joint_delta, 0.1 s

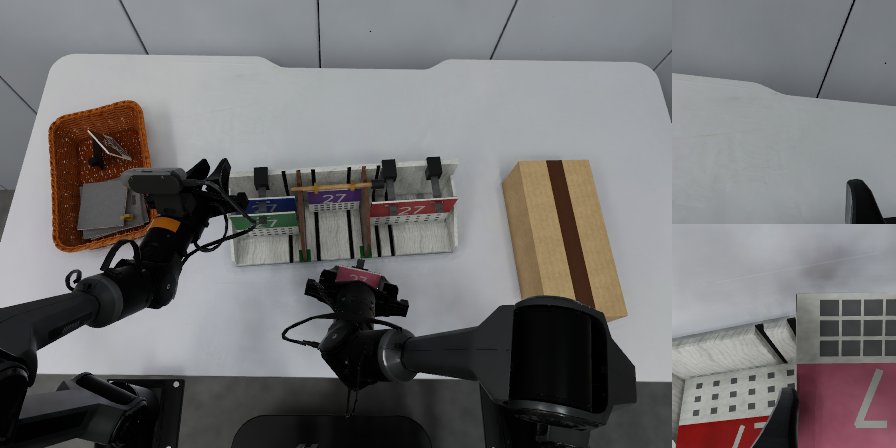R joints 77 109 -48 -61 51 -43, 203 -40 98, 63 -9 -77, 20 98 6, 71. L joints -24 84 -20 -14 -46 -8, 348 188 219, 93 -21 -31, -13 -96 26, 29. Camera -5 3 877, 37 -1 -93, 0 -100 1

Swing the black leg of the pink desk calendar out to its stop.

R493525503363480520460 L500500500500500500501
